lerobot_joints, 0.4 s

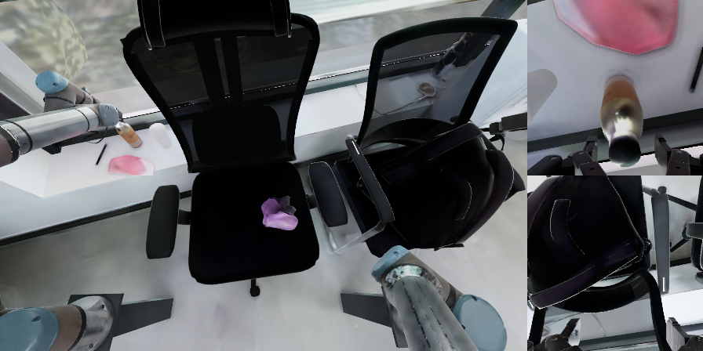R joints 44 -126 109 -95 -71 -42, 375 -572 600, 48 -2 -88, 0 100 -2, 88. L joints 91 -46 82 -146 -89 -1, 796 650 197, 34 2 -94, -5 100 0, 62. Camera 88 -30 950, 47 -2 -88, -3 -100 0
{"right_j1.pos": 43.9, "right_j2.pos": -126.0, "right_j3.pos": 109.5, "right_j4.pos": -94.7, "right_j5.pos": -71.0, "right_j6.pos": -42.0, "right_grip.pos": 100, "left_j1.pos": 91.2, "left_j2.pos": -45.5, "left_j3.pos": 81.8, "left_j4.pos": -145.9, "left_j5.pos": -89.2, "left_j6.pos": -1.0, "left_grip.pos": 71}

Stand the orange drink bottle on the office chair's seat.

{"right_j1.pos": 43.9, "right_j2.pos": -126.0, "right_j3.pos": 109.5, "right_j4.pos": -94.7, "right_j5.pos": -71.0, "right_j6.pos": -42.0, "right_grip.pos": 100, "left_j1.pos": 91.1, "left_j2.pos": -45.0, "left_j3.pos": 82.1, "left_j4.pos": -146.5, "left_j5.pos": -89.2, "left_j6.pos": -1.1, "left_grip.pos": 71}
